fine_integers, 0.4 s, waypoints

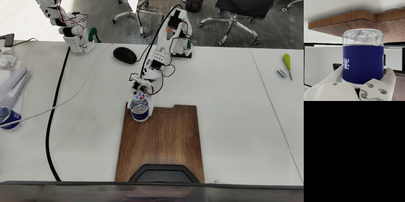R 337 -141 67, 87 -38 -31, 40 92 -1, 62. Camera 553 -57 481, -51 -7 -86, -13 99 0
33716,-14134,6749,3817,18619,-2890,6238

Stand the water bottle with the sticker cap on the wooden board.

33135,-14277,7001,3850,18774,-2867,8595
